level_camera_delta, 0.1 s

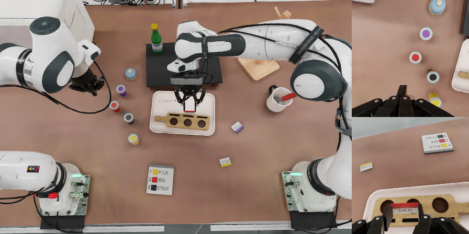R 48 938 393, 1 72 -70, -99 8 7, 45. L -323 776 395, 0 100 0, 99 0 14, 1. Camera 1037, -1 94 35, 100 2 0

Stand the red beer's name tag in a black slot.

R502526506492501496460 L500500500500500500499
